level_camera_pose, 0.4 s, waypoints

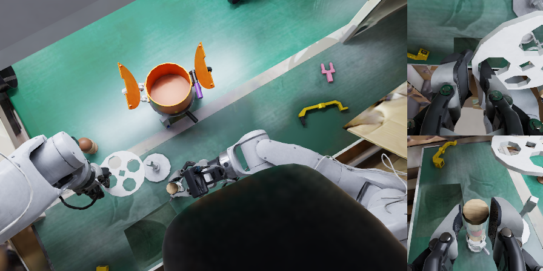R -79 852 27, -90 26 -35, -37 -1 93, 31. L -264 836 31, 9 98 -15, 82 1 58, 8. Camera 1037, 0 98 19, 100 0 0
R480713257410526465463499593031 L434709258509598485582501558008

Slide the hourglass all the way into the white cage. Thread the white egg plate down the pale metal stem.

R481715256411527463462500593020 L434709258510598485582501558000
